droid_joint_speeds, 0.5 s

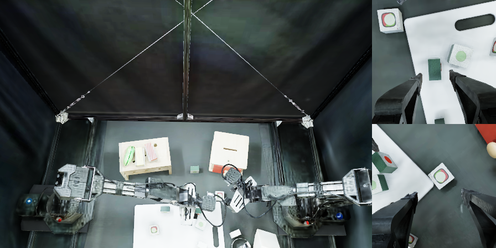R joints -5 -21 58 -18 23 51, 47 -178 79, 16 48 -86, 77 -61 -20, 60. L joints 0 21 3 -4 40 7, -6 -49 72, -5 -40 -91, -100 10 1, 37. Camera -217 3 1228, 45 -1 -89, 1 -100 1

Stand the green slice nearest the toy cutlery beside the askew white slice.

[0.00, 0.00, 0.00, 0.00, 0.00, 0.00, 0.00, 0.00, 0.06, 0.06, -0.01, -0.13, 0.01, 0.39]
